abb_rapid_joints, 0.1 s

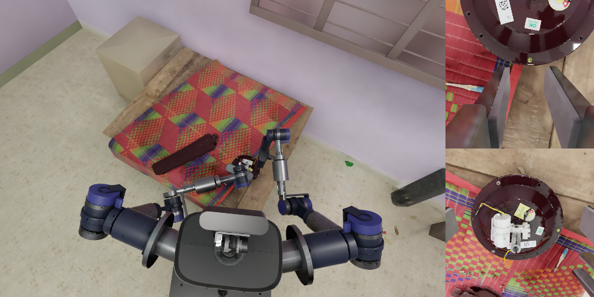R joints 132 -102 -78 -68 -17 107 109, 507 -167 216, 0 -1 -100, -99 17 0, 90. L joints 53 111 -38 -57 -5 84 -52, 431 -53 151, 27 -7 -96, -31 -95 -1, 23. Camera -120 23 1548, 46 3 -89, 10 -100 2
T_ROB_R: MoveAbsJ [132.4,-102.5,-77.5,-68.1,-16.8,107.5,109.0], vmax, fine, tool0;
T_ROB_R: g_MoveTo 89.6;
T_ROB_L: MoveAbsJ [52.8,111.4,-38.4,-56.7,-4.6,84.3,-52.1], vmax, fine, tool0;
T_ROB_L: g_MoveTo 23.4;

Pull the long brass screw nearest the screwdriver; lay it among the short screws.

T_ROB_R: MoveAbsJ [132.6,-102.6,-77.4,-67.8,-16.8,107.6,108.5], vmax, fine, tool0;
T_ROB_R: g_MoveTo 89.5;
T_ROB_L: MoveAbsJ [51.5,113.6,-37.2,-52.2,-4.6,81.4,-52.9], vmax, fine, tool0;
T_ROB_L: g_MoveTo 23.0;
